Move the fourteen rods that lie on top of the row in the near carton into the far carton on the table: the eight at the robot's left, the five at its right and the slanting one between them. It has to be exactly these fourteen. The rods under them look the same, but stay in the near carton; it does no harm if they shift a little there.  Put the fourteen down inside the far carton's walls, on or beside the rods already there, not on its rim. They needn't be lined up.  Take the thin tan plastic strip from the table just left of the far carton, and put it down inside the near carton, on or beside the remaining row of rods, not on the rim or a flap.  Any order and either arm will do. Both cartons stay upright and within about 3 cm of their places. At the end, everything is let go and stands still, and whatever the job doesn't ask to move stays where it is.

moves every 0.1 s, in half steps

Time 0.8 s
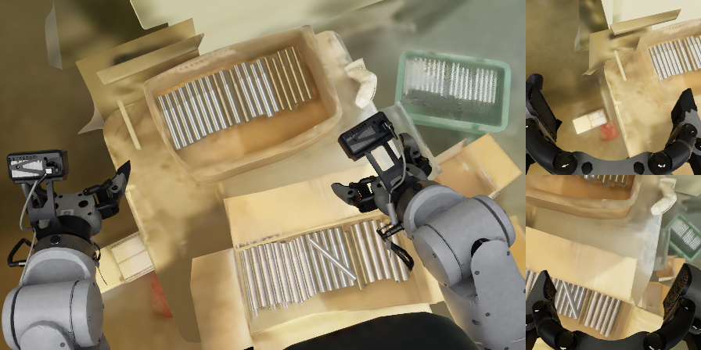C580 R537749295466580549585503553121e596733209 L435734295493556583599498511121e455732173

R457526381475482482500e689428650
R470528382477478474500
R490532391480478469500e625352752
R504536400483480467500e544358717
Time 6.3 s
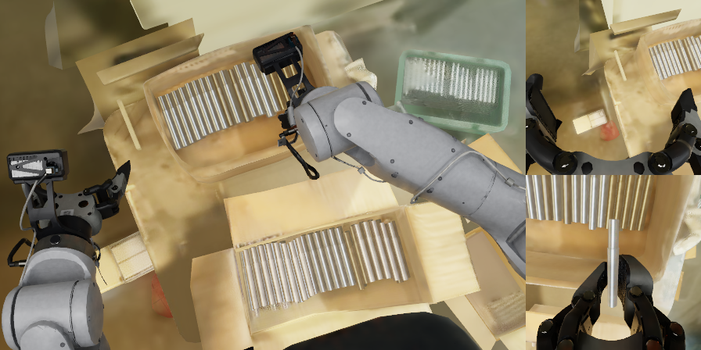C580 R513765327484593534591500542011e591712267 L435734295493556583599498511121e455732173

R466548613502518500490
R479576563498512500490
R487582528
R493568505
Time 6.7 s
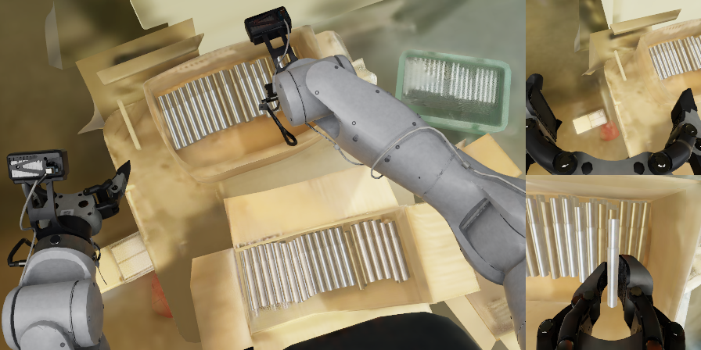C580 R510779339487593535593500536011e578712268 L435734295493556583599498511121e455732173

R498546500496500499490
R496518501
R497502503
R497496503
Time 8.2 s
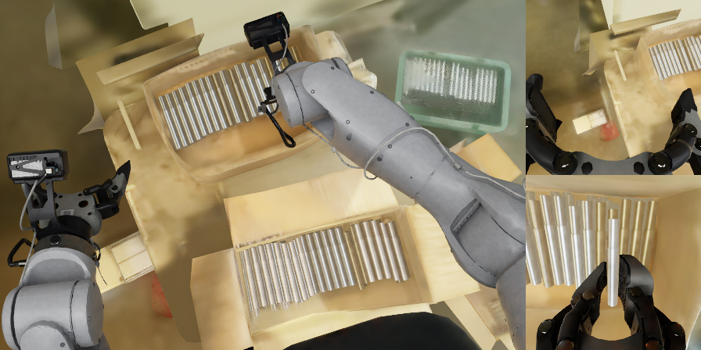C580 R509783340486593534593500536015e576713268 L435734295493556583599498511121e455732173

hold
hold
hold
hold
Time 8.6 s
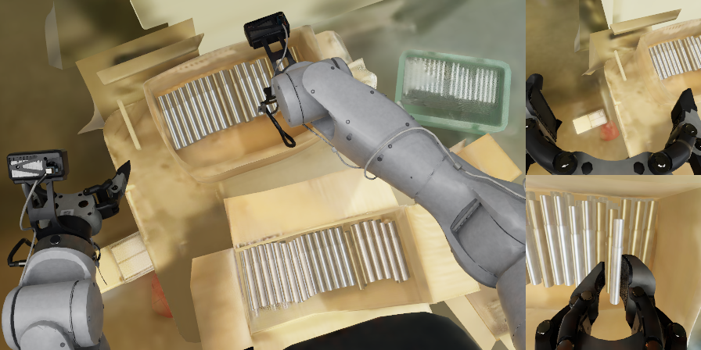C580 R509783340486593534593500536016e577713268 L435734295493556583599498511121e455732173

hold
R501480494
R502458490
R509426469502500502500
R516406446501502506500
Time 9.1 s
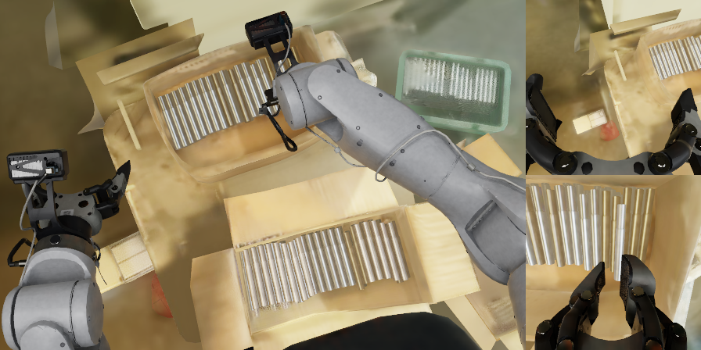C580 R510772334485593533594502535016e583712268 L435734295493556583599498511121e455732173

R522432413497502514500
R528468387496502518500
R532498368492504519500
R531506366491504521500
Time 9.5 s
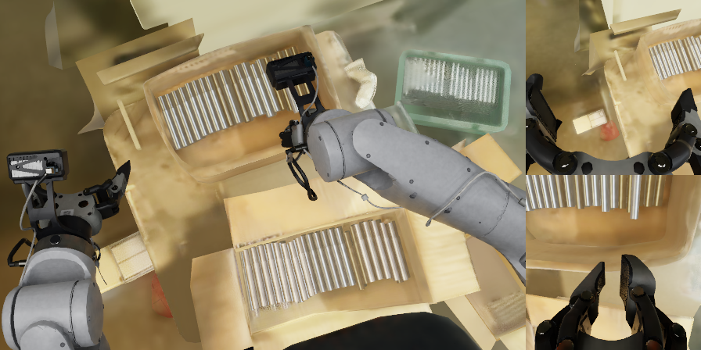C580 R514765312474592531594516532016e600717259 L435734295493556583599498511121e455732173

R531508366491504521500
R531510364491504521500
R531510364491504521500e564536373
R532510362492504519500e556530355
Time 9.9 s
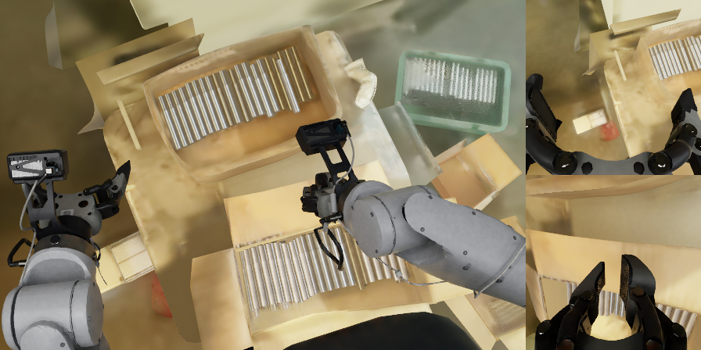C580 R519765286461588528591532528016e614723238 L435734295493556583599498511121e455732173

R522526361492504519500
R515544364490504518500
R502574392490502510500
R491594422493502505500e483512394
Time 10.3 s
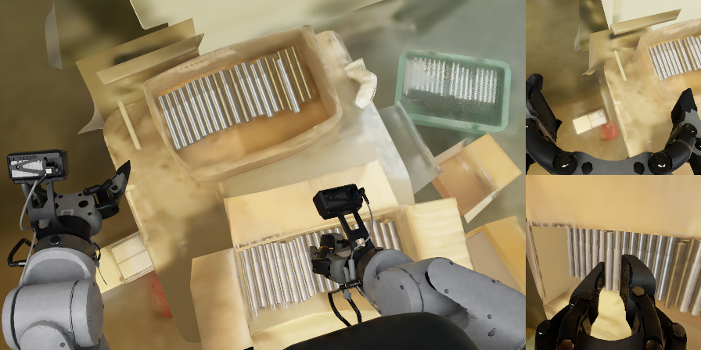C580 R520775265452584526587542525016e620724214 L435734295493556583599498511121e455732173

R486578454e469516421
R489554467494502501500
R494524490
R499510494
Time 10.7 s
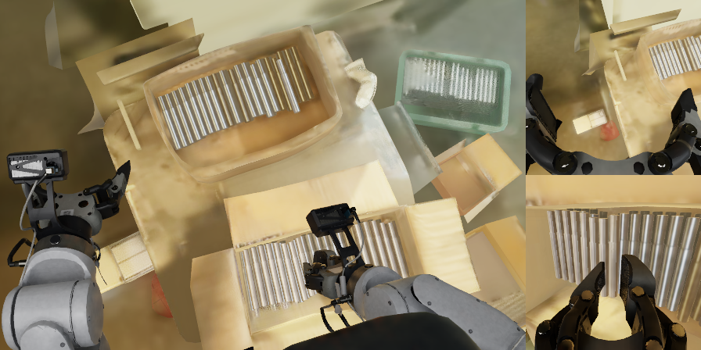C580 R519784260452584525587543523016e616726205 L435734295493556583599498511121e455732173

hold
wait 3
R496508501
R493512503
R493514505
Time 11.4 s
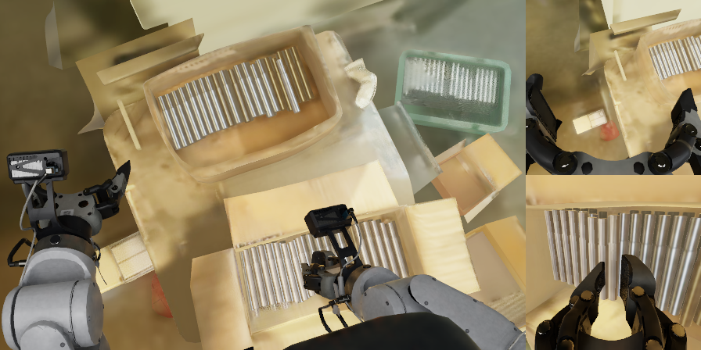C580 R518786260452584525587543524016e616727205 L435734295493556583599498511121e455732173

R495510505
R497506503
R498504502e487504485
R498502500500500500485e489504485
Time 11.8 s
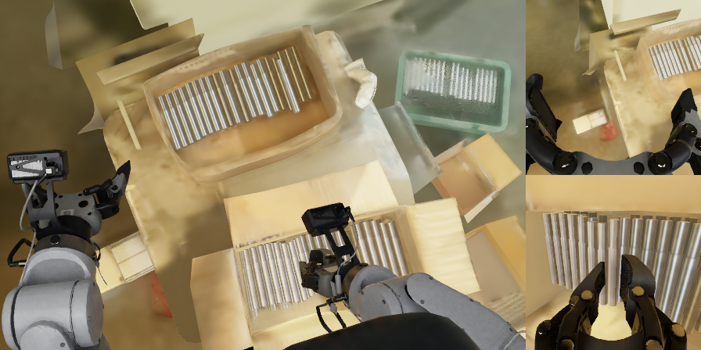C580 R517787260452584525587543524013e614727204 L435734295493556583599498511121e455732173

R498502498500500500485
R500502500500500500491
R500502500500500500491
R502502500500500500490
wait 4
R506484499498500498490
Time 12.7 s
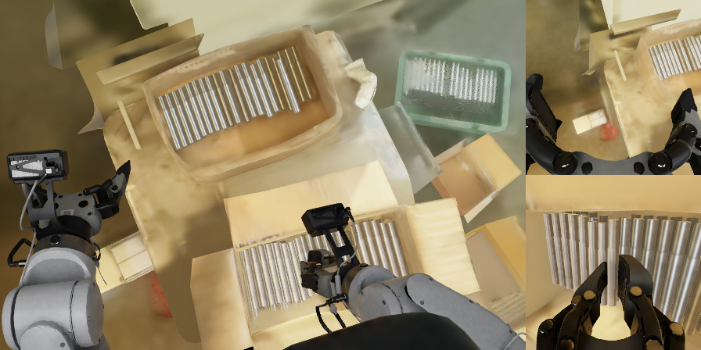C580 R517786260452584525587543524011e614727204 L435734295493556583599498511121e455732173

R511466498
R516424502497498497490
R526396502495496495490
R500390535501494496490e486512552
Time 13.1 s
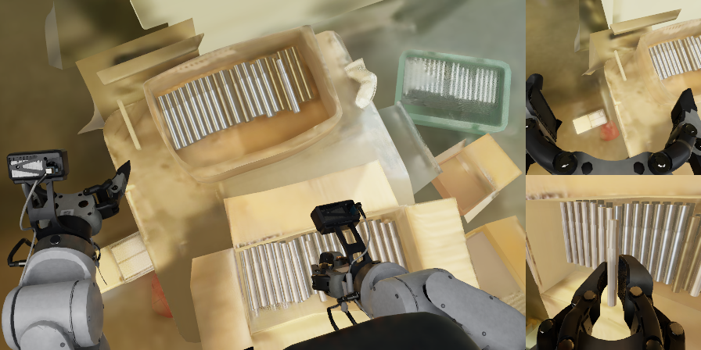C580 R521773259456587519589540524011e616726211 L435734295493556583599498511121e455732173

R476404558503494495490e451528579
R433438585506498499490
R409470602510496500490
R403492603507496497490
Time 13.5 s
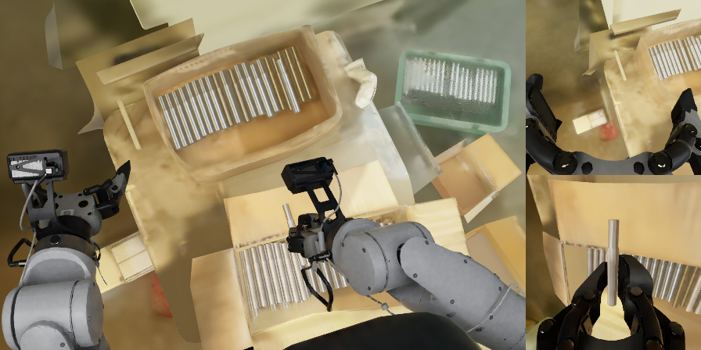C580 R510764275458588520589536527011e602731228 L435734295493556583599498511121e455732173

R401490602507496497490
R401490602507496497490
R401490598507494497490
R401492598507494497490e390478561
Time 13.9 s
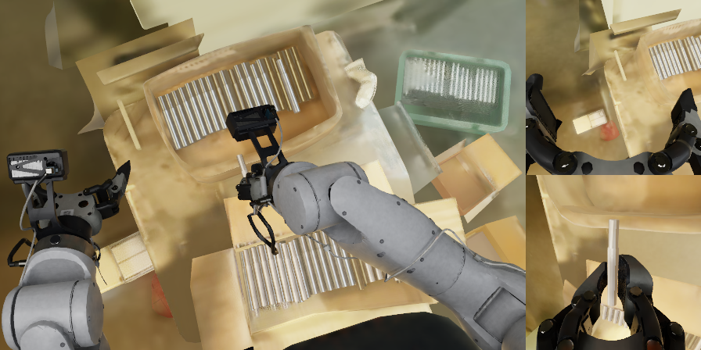C580 R491764295460589522589532532011e581730244 L435734295493556583599498511121e455732173

R400490598507496497490e389468556
R402492596504498499490
R402494596505496497490
R417524586505496497490
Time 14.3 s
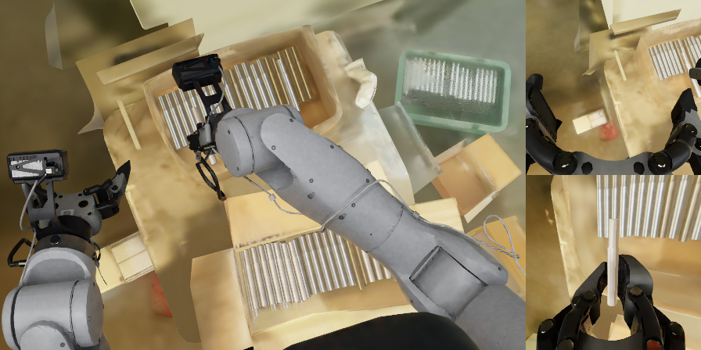C580 R473765315461589525589529536011e560722254 L435734295493556583599498511121e455732173

R426550573
R460574540497498497490
R482574514
R495556505
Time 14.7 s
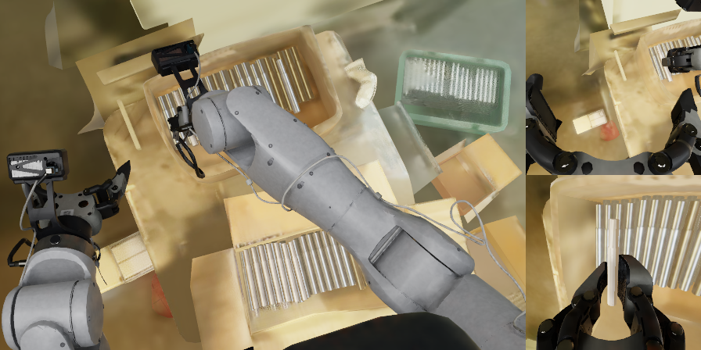C580 R466779323462589524589527537011e549714257 L435734295493556583599498511121e455732173

R498538502
R493512503
R494500501
R494494501
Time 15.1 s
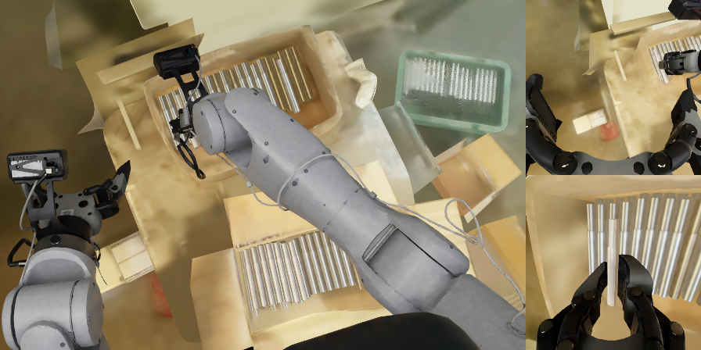C580 R466783323462589524589527537011e547713257 L435734295493556583599498511121e455732173

R496494499
R496496499
R498496502
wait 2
R498496502
hold
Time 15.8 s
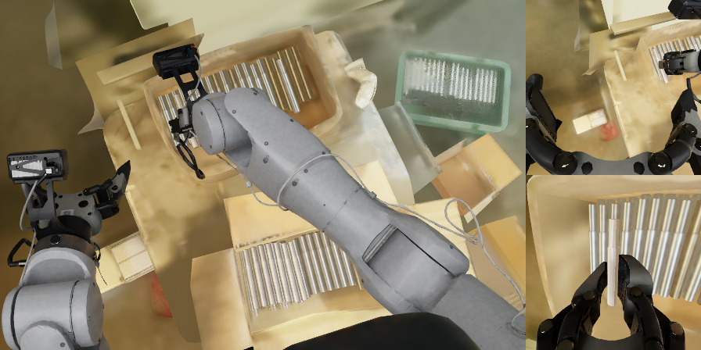C580 R466783323462589524589528537011e547713257 L435734295493556583599498511121e455732173

hold
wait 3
R500500500500500500514
R500500500500500500506
hold
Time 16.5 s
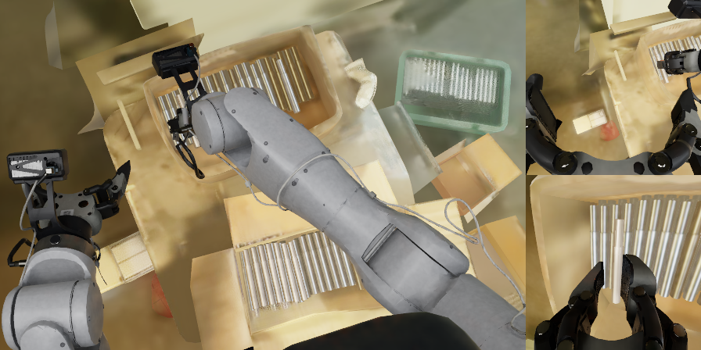C580 R465782323462589524589528537018e547713257 L435734295493556583599498511121e455732173

hold
hold
hold
hold
R501478494
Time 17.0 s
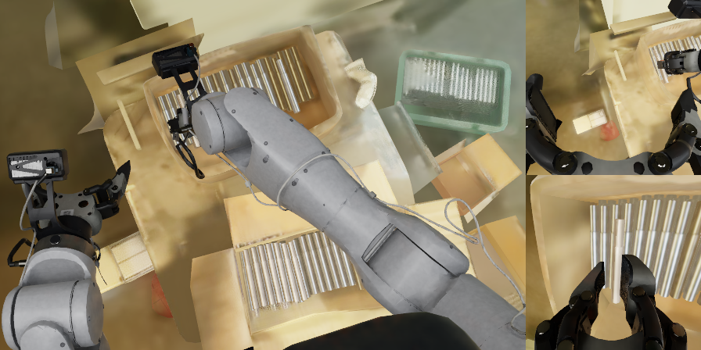C580 R465782323462589524589528537017e548714256 L435734295493556583599498511121e455732173

R503454488
R524426468502500502500
R543412446
R571442424501504504500
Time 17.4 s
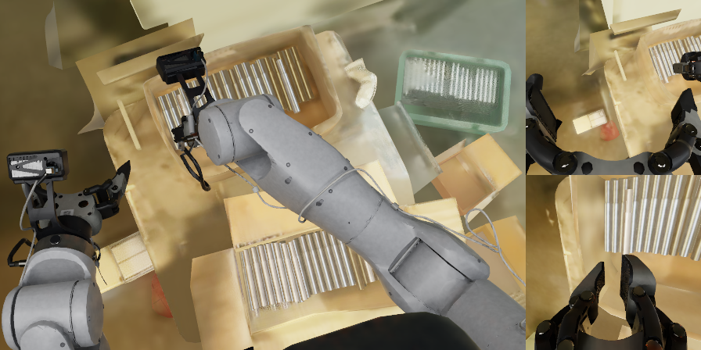C580 R470766314461589523589530536017e558721253 L435734295493556583599498511121e455732173

R588476411501506506500
R603506401497506505500
R605510401497504505500
R605512399499504506500
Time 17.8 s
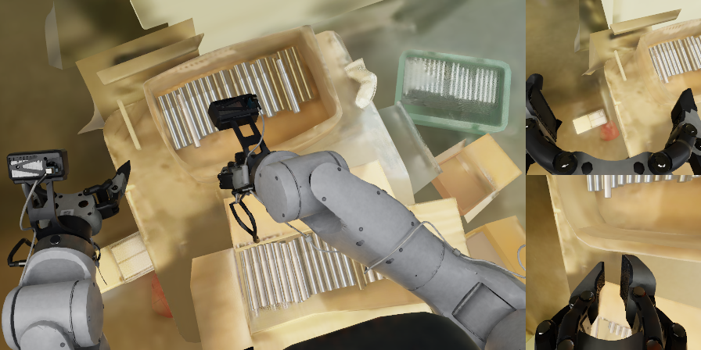C580 R489765295457587524588535531017e580731240 L435734295493556583599498511121e455732173

R605510399499506506500
R604510397497506505500
R604510397497506505500
R598524395497506505500
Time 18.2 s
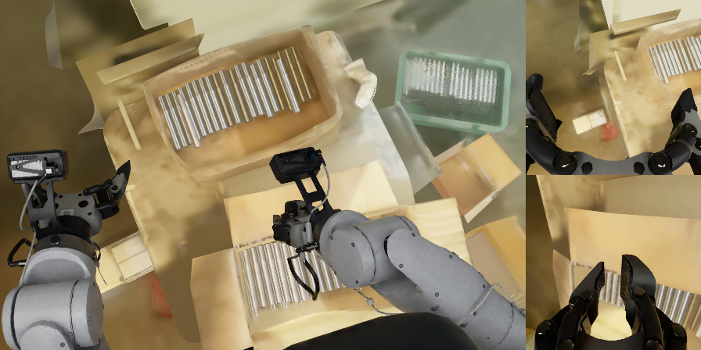C580 R508766276453584526587540527017e600733220 L435734295493556583599498511121e455732173

R591538390495506505500e585468343
R553572405496504501500e540472359
R517598424
R498584448
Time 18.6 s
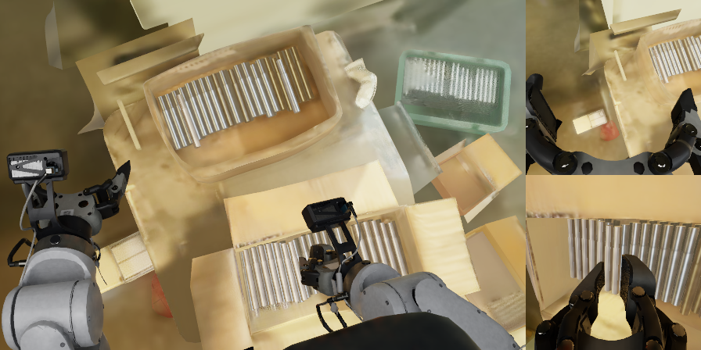C580 R516779261452584526587542525017e609729198 L435734295493556583599498511121e455732173

R492558465
R493526486
R498510491
hold
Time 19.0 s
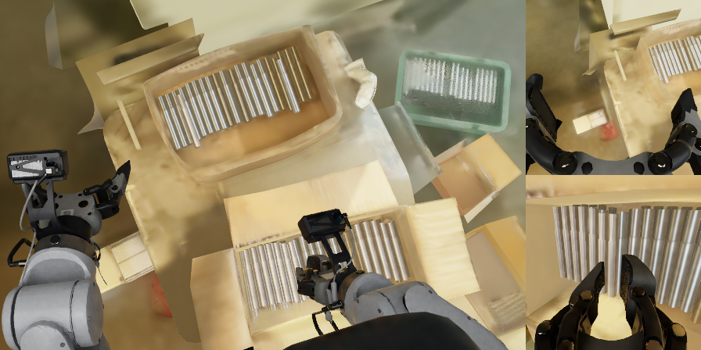C580 R516784258453584525588542524017e608728195 L435734295493556583599498511121e455732173

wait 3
R496506501
R491512504
R491514504
R493510505
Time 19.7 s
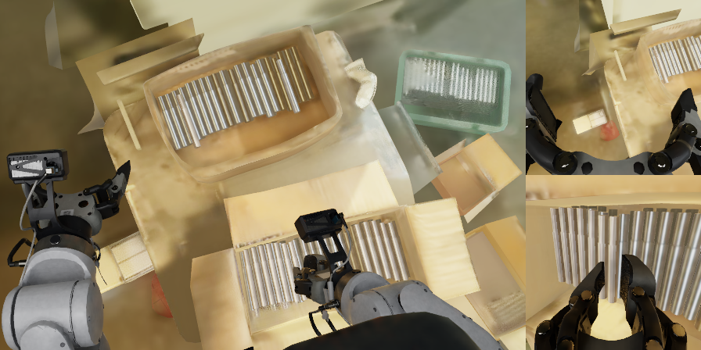C580 R514786258453584525587542524017e607729196 L435734295493556583599498511121e455732173

R496506501
R498504502
R498502500498500502484
R500502500498500502484
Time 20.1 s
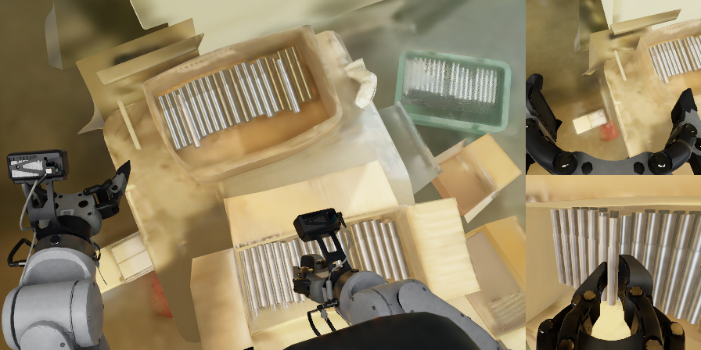C580 R514787258452584525587543524011e606729196 L435734295493556583599498511121e455732173

R500502500500500500490
R500502500500500500490
R500502500500500500490
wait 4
R506484499
R511468498498500498490
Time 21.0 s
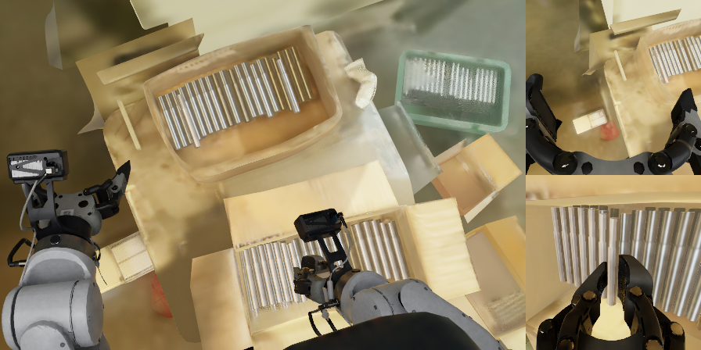C580 R514785258452585524587543523011e607729196 L435734295493556583599498511121e455732173

R520428503499498496490
R528396504
R505390532505496497490e492514545
R483404556506496493490e457530578
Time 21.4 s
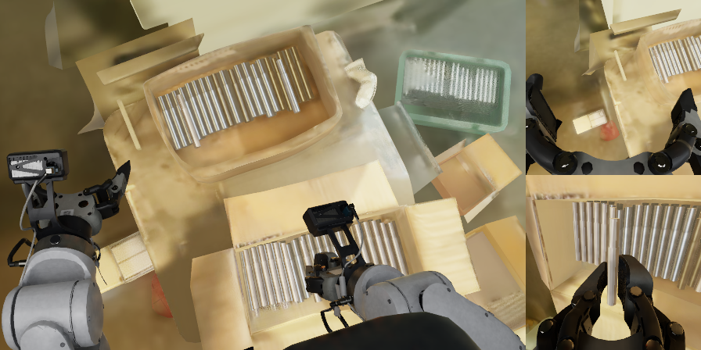C580 R518769260456587521589539525011e607730203 L435734295493556583599498511121e455732173

R444438590507498497490
R420470607508496500490
R415490612507496497490
R411490609507496497490
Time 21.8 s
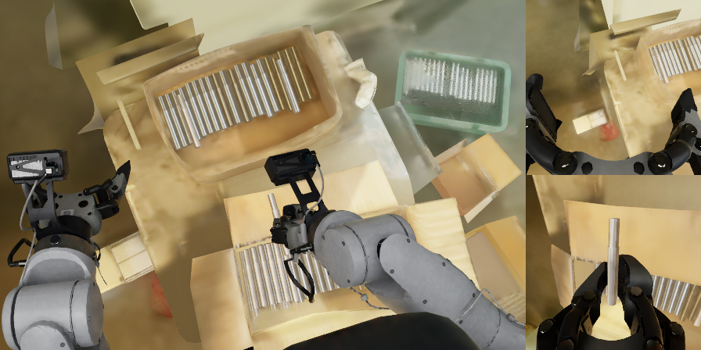C580 R504764279458588523589536528011e591735223 L435734295493556583599498511121e455732173

R412490607507496497490
R414490605505494497490
R414490605505494497490
R414490607505496495490
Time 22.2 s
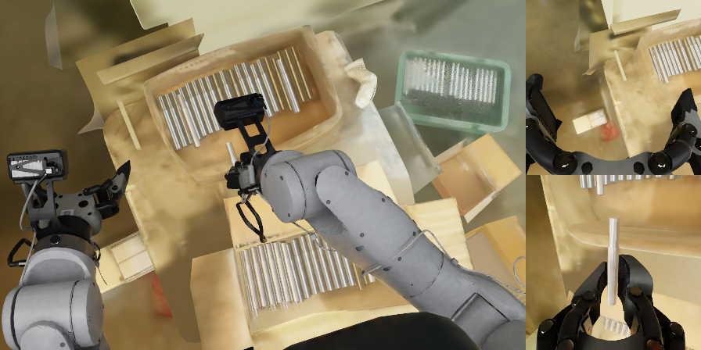C580 R487764300460588524589532533011e572731240 L435734295493556583599498511121e455732173

R414492605505496495490
R412492605505496497490
R426524592502496498490
R437554578500496498490
